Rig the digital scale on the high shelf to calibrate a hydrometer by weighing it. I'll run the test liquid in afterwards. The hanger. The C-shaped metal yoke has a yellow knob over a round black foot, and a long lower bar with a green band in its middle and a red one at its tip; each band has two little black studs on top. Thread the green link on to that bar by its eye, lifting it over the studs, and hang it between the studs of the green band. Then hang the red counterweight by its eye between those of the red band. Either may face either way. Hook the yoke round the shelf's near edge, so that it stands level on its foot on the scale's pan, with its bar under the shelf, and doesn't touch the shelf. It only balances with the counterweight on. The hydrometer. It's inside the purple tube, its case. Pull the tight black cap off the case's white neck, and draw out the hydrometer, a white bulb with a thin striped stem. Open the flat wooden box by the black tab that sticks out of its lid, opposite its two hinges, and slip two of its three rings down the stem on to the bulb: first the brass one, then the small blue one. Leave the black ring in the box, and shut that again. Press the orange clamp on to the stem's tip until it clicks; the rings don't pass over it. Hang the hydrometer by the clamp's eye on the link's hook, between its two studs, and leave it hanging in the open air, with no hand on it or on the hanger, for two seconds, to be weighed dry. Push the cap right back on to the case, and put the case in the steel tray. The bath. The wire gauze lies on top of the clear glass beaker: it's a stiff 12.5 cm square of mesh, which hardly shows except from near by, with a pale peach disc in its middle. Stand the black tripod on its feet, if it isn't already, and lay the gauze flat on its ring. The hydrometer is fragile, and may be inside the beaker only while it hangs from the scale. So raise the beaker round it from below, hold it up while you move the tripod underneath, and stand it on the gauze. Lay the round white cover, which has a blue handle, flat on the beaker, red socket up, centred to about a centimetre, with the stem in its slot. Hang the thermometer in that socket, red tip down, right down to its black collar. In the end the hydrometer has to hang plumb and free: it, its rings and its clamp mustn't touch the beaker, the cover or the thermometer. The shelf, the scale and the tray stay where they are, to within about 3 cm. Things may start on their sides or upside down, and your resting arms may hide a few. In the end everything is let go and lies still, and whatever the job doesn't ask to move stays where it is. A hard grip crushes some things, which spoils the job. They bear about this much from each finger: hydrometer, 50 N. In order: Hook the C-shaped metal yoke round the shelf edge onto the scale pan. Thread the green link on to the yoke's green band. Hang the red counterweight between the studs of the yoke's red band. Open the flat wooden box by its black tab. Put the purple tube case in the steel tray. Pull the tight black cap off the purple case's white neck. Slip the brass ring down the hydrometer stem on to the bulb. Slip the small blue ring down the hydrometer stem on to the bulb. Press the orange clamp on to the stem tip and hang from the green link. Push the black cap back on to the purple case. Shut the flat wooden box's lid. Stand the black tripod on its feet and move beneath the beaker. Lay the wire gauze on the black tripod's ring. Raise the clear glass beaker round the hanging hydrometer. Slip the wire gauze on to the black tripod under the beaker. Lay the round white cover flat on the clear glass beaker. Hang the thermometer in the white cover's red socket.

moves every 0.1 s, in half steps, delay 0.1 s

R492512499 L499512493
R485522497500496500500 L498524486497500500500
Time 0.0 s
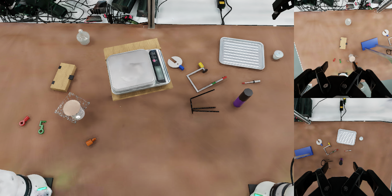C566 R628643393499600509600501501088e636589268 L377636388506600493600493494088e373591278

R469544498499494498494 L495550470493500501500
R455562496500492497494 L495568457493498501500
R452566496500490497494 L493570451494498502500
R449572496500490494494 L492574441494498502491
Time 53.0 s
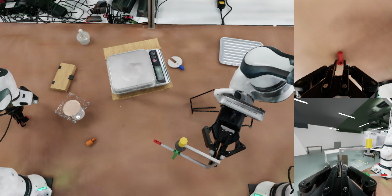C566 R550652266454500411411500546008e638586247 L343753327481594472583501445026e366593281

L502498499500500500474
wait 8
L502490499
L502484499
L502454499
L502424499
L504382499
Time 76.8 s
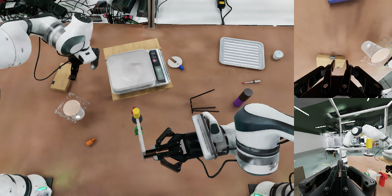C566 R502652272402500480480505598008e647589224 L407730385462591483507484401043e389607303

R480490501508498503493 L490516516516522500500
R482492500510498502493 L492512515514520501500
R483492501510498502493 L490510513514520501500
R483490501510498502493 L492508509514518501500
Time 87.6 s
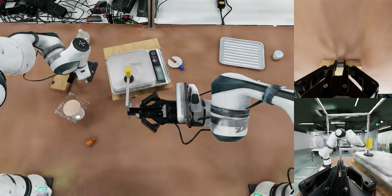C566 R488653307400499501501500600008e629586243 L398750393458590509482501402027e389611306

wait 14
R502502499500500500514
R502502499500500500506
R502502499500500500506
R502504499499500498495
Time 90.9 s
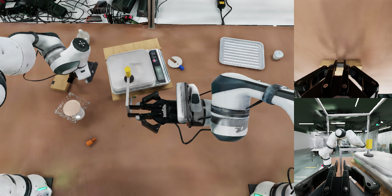C566 R489653307400499500500499600022e629586243 L398750393458590509482501402027e389611306

hold
hold
hold
hold
hold
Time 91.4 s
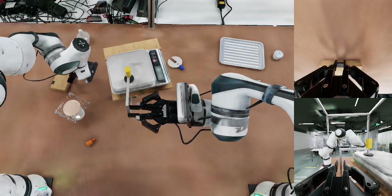C566 R489654307400499501501500600022e629586243 L398750393458590509482501402027e389610306

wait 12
R504500499 L500496500500500497490
R510500499 L500494500499500493490
R523498499 L500484500497500481490
R536498499 L500476500494500471490
R554496496 L497466500492502460490
R569492494 L494462500492502454490
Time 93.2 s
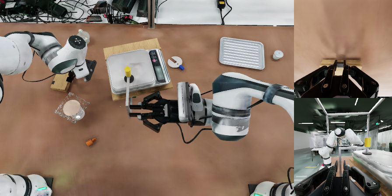C566 R490655308400501501501500600022e630586243 L398748393464593507482501402027e387609305

R587494491500500500500 L492460499491504452490
R600498491502498499500 L490462501491504452490
R605512494503498492500 L490466501491504455490
R605524500507498486500 L490470501493502458490
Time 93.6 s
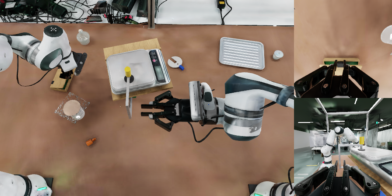C566 R501657309400503501501500600022e634586238 L397742393486599502482500402027e378605302

R589526500507498484500 L493476501494502465490
R584530502507498481500 L493480501496502467490
R580536508509496477500 L494480502497502469490
R583542514509498474500 L494478502496502467490
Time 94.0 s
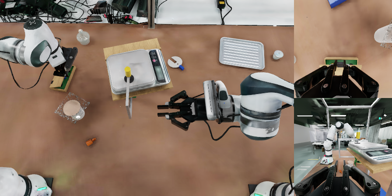C566 R514662310401514499499497600022e639587231 L395738393503600499482500402027e371603300

R583544521508498472505 L491478502494502468490
R585542522508498472505 L491478502493502467490
R585542522507496471505 L490478503493502467490
R561526513504498480500 L494482505494502474490
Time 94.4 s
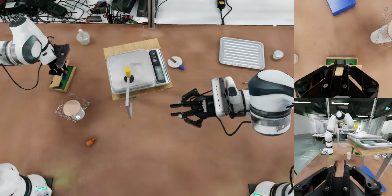C566 R526671314405530498496493600027e641587229 L393736393517598497482501402027e367602298

R560522515503498482511 L494482508495502473490
R564526516504496480511 L495480510494502471490
R572530520505496478510 L495480512493502467490
R579530528502496477518 L492478515493502464490
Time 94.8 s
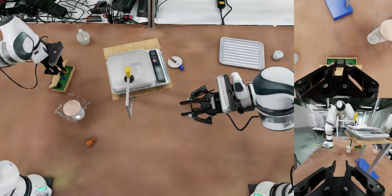C566 R536676318409542497493492599039e641588228 L391733392527596495482500402027e363602298

R580530529502496477518 L491478521493502461490
R572524526500496479517 L493480522495502460490
R570520527499496480510 L494480524495502460490
R569520528497494481508 L492482525495502460490
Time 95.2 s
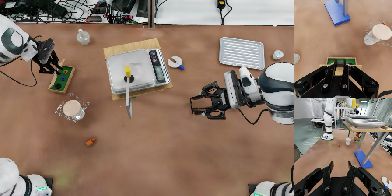C566 R549683324416554497491493599057e640588228 L388731392541591492481499402027e358604298

R566516531497494481507 L492482525495500460490
R568516537496492483500 L492484525495500460490
R568520539494492484500 L492484525495500460490
R569524544491492484500 L490484525495500460490
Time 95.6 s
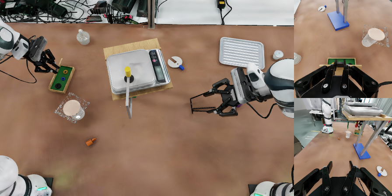C566 R559687327423563496490494599064e640588228 L386729392552585489481499402027e352606299

R544520536492492488500 L495488525497500466490
R544522539491492489500 L494488524497500466490
R548524541491490489500 L492488525499500464490
R555526543490490488500 L491488526499500464490
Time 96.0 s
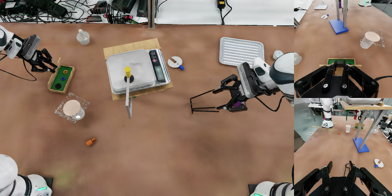C566 R570690332429570494488496599064e639587231 L383728393562577486481498402027e347610301

R544520539491492492500 L492490525498500467490
R537518537489494493500 L494490524500500469490
R530516532490494495500 L495492525501498473490
R526514528490492495500 L497492524502498475490
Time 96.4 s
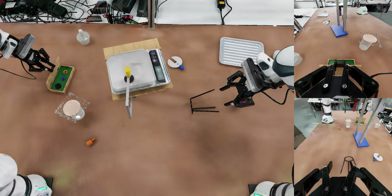C566 R580693337435575491486499599064e638586237 L381727393570570484480498402027e342614303

R522510523492492497500 L498494523500498476490
R517508520493494498500 L500494524502498477490
R513508518493494498500 L500494524502498480490
R510508515494494500500 L501494523502498480490
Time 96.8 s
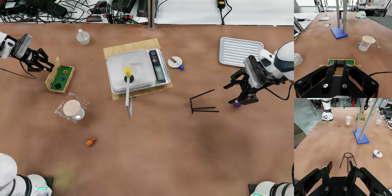C566 R585695341438578489485502599064e637586242 L380726393574565483480498402027e340617304

R509506513493494501500 L501494523503498482490
R506506513493494501500 L500494524503498482490
R509506513493494501500 L500494524503498482490
R502506512493494501500 L500494524504498483490
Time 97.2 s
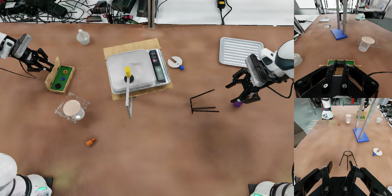C566 R588696342439579488485503599064e637586244 L380726393575563482480497402027e339618304

R498504510494494502500 L500494524504498483490
R494502505494494502500 L500496524505498485490
R493502504494494502500 L501496523504496486490
R493500504495494504500 L501496523505496488490
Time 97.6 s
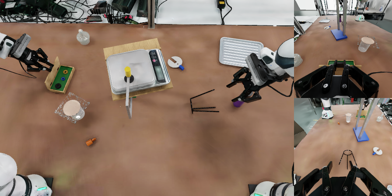C566 R589697343440579488485504599064e637586245 L379726393577562482479497402027e338619305

R493500504495494504500 L501496523505496488490
R493500504495494504500 L501496523505496488490
R493502504495494504500 L501496523505496488490
R493502504495496504500 L501496523505496488490
R493502504497494503500 L501496523505496488490
R493502504497494503500 L501496523505498488490
R491502502497494503500 L501496523505498490490
